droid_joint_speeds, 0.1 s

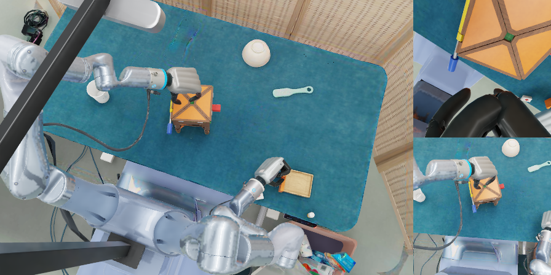R joints 12 -106 13 -95 -49 91 -115, 306 -378 58, 5 -49 -87, 100 10 0, 15, tips -19 92 112, -40 105 142, -39 76 93, -50 75 74, -64 75 60. L joints -109 -53 15 -104 60 19 -8, 384 15 249, -36 -11 -93, 60 -78 -14, 27, tips 11 94 120, 34 114 148, 30 72 85, 43 78 70, 57 75 56. Camera 7 -193 1224, 28 10 -95, 34 -94 0

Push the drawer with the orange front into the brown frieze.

[0.00, 0.00, 0.00, 0.00, 0.00, 0.00, 0.00, 0.83, 0.000, 0.000, 0.000, 0.000, 0.000, 0.000, 0.000, 0.000, 0.000, 0.000, 0.000, 0.000, 0.000, 0.000, 0.000, -0.32, -0.42, 0.43, 0.00, -0.44, 0.55, 0.78, 0.70, 0.000, 0.000, 0.000, 0.000, 0.000, 0.000, 0.000, 0.000, 0.000, 0.000, 0.000, 0.000, 0.000, 0.000, 0.000]
